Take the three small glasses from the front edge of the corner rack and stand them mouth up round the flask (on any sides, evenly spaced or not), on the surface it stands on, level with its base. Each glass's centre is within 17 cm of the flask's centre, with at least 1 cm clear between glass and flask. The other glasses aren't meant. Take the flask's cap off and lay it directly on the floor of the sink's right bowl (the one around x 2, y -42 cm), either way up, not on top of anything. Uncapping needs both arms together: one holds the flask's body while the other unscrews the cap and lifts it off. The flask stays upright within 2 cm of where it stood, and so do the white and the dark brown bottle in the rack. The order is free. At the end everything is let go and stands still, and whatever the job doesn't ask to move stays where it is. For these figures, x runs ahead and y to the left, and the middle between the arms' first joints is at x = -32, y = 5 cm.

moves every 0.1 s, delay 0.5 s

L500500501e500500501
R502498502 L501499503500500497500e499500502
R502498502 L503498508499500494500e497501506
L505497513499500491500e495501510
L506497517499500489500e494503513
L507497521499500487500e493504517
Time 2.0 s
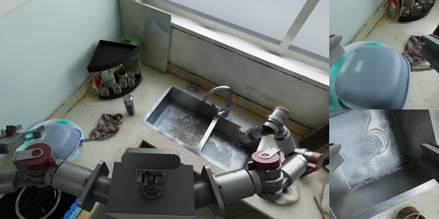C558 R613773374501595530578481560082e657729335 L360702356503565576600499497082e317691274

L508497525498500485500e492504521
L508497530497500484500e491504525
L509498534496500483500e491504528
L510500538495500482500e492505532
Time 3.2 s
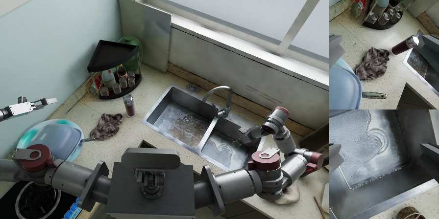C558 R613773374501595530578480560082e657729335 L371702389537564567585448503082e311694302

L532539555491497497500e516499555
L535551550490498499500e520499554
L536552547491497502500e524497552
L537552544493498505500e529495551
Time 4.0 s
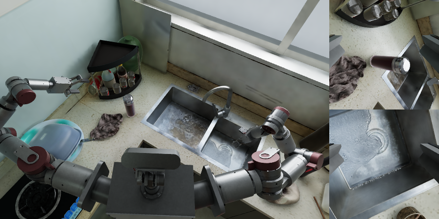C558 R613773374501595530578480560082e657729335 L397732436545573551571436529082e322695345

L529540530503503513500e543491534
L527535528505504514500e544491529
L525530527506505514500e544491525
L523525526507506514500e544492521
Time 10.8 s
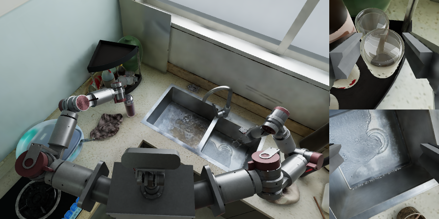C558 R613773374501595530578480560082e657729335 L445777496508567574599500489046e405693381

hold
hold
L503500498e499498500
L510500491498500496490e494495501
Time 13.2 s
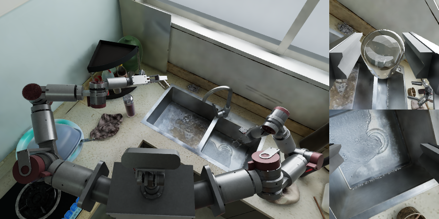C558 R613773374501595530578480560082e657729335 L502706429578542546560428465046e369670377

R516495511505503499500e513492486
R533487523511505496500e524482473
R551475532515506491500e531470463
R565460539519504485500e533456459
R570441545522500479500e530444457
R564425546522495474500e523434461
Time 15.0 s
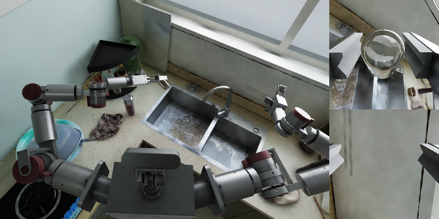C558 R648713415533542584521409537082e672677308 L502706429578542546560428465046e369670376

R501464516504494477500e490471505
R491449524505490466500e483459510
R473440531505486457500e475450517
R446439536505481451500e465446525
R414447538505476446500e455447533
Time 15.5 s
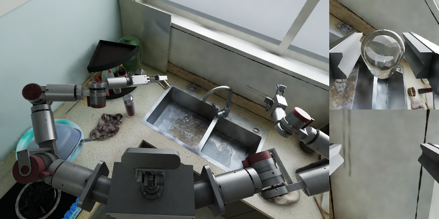C558 R648711416534540585517408537082e672675308 L502706429578542546560428465046e369670376

R382465534505472444500e445454543
R355491524505468444500e437464550
R338520508505464447500e433476553
R333544487505462452500e431489552
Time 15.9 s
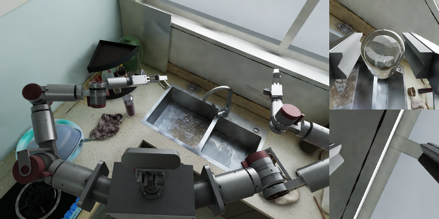C558 R638686429531513594452417527082e661657316 L502706429578542546560428465046e369670376

R402534485502478474500e459497531
R411541474502478478500e461504528
R390553457505471473500e452509533
R389561444504469475500e449514533
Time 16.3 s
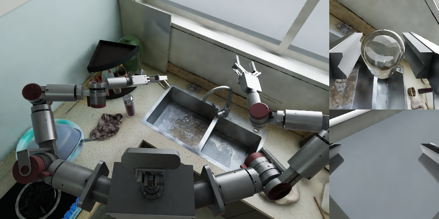C558 R582678441488497599403480488082e641642332 L502706429578542546560428465046e369670376

R421550449503476483500e461514524
R455531467502486491500e476510514
R482513486501495496500e490504505
R496503497
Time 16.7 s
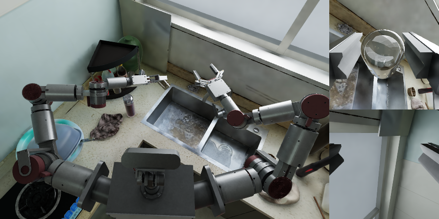C558 R542692434456504590412516456082e624641346 L502706429578542546560428465046e369670376

hold
hold
hold
R492501506e496503503
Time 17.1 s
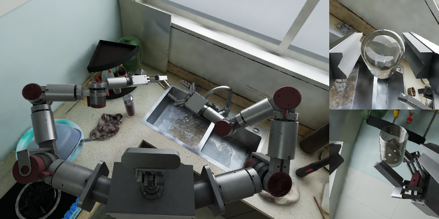C558 R512709418434514573434536434082e610645355 L502706429578542546560428465046e369670376

R474504520500499501500e483511511
R461509527500499502500e471518516
R466510521e474517513
R483507508e487509506
R496502501
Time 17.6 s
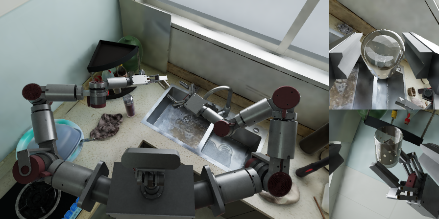C558 R512709419434513574434536434082e609646356 L502706429578542546560428465046e369670376

hold
hold
hold
R500500500500500501460
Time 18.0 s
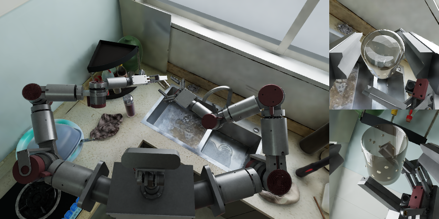C558 R500711428433512574433535434082e602651361 L502706429578542546560428465046e369670376

R500500500500500501460
R500501500500500500460
R500500500500500500479
R500500500500500500487
R500500500500500500487
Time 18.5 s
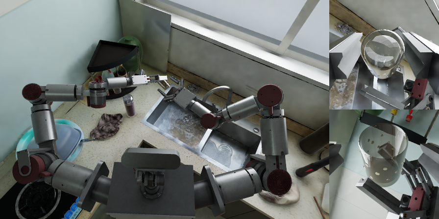C558 R500711428433512573434535434078e601651361 L502706429578542546560428465046e369670376

R500500500500500500487
L500500500500500500538
L500500500500500500538
L500500500500500500529
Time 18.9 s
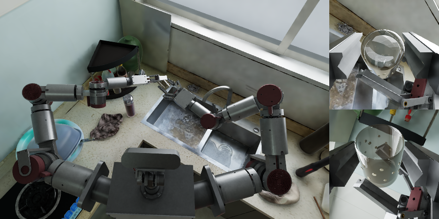C558 R500711428433512573434535434047e601652361 L502706429578542546560428465046e369670376

L500500500500500500510
hold
hold
hold
hold
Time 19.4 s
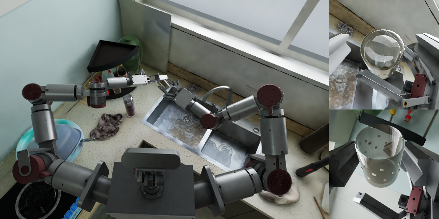C558 R500711428433512573434535434047e601652361 L502706429578542546560428465081e369670376

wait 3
L492495498e492498497
L475484492e477490488
L463474486e465484480
L468476488e470487482
L485487495e486494491
L496496499
hold
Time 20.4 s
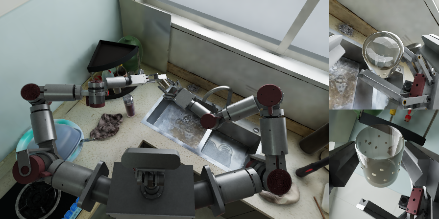C558 R500711428433512573434535434047e601652361 L499704429578542546560428465082e367670375

hold
hold
R497502500498500502490e500503502
R488510498492500506490e496510506
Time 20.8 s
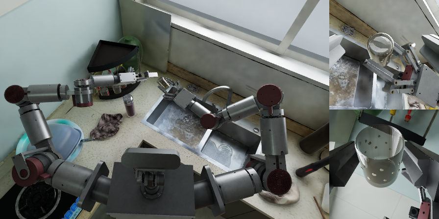C558 R500711428433512573434535433047e601652362 L490697425578542546559427465082e357666370

R476520495483501511490e490519511
R465530492475502517490e484529515
R456538488467504522490e479540518
R450546483460505525490e477549518
R447551479453508528490e475557515
R447555476448511530490e474564511
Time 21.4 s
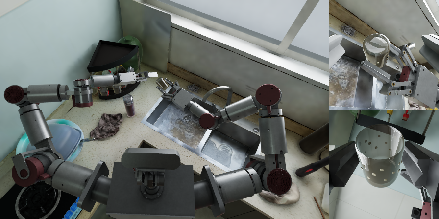C558 R495715427432514572431521431047e599657364 L489697425578542546559427465082e357665370

R448557473443514532490e474568505
R452558472439517532490e475570498
R457558472437520532490e478570491
R464558473437522530490e480568484
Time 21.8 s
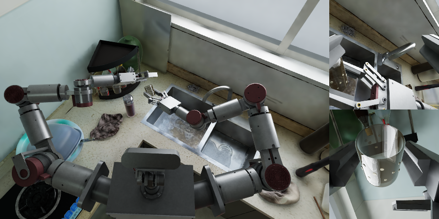C558 R475731422430525567430455444047e590675370 L489697425578542546559427465082e357665370

R471558475439524528490e482563479
R478556478442525525490e484556475
R484553479446524521490e487549474
R489548482453522517490e489540475
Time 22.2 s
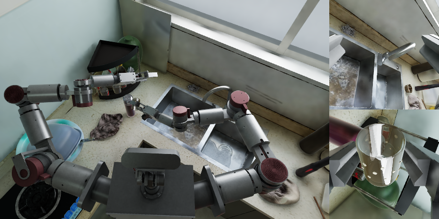C558 R456750415429540558458410511047e582698371 L489697425578542546559427465082e357665370

R493542485461519513490e492531477
R497532488472515509490e495522483
R499519492483509506490e498513489
R499507496494503502490e499506496
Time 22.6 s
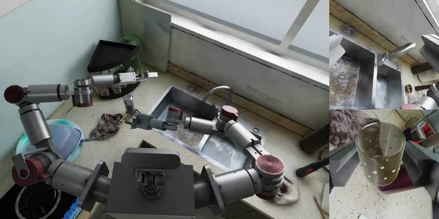C558 R445772407427552544512447584047e574722364 L489697425578542546559427465082e357665370

R500502499
hold
hold
hold
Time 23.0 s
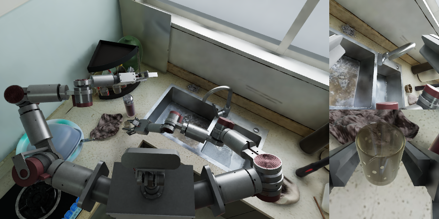C558 R442787401426558535541497591046e571734356 L489697425578542546559427465082e357665370

R499505500
R499510500500499501490
R499511499
R500511499
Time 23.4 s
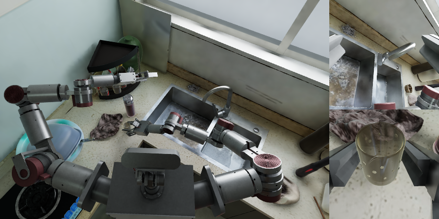C558 R442789401426558535543500590046e571735355 L489697425578542546559427465082e357665370

R500509500
R500507500
R500503499500500500537
R500501499500500500537
R500500500500500500529
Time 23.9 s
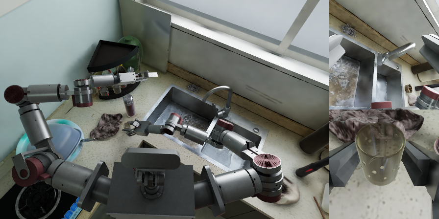C558 R442792402425557535543501590046e570736354 L489697425578542546559427465082e357665370

R500500500500500500511
hold
hold
hold
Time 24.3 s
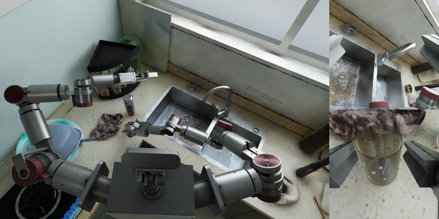C558 R442793402425557535543501590062e570737353 L489697425578542546559427465082e357665370

R504496498
R508492497
R510491496
R512492498
R511492497
R511492497
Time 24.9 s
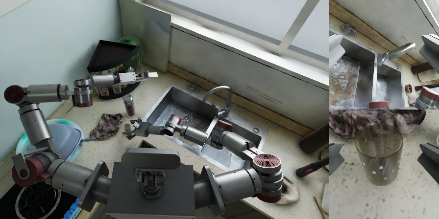C558 R441792400425556534542502591081e571737354 L489697425578542546559427465082e357665370

R511492497
R511492498
R507495499
R503499501
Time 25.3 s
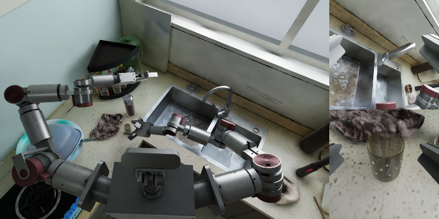C558 R445788398425556534542501591081e575738355 L489697425578542546559427465082e357665370

hold
hold
R502501502503499498500e500499501
R507503507510496495500e502496504
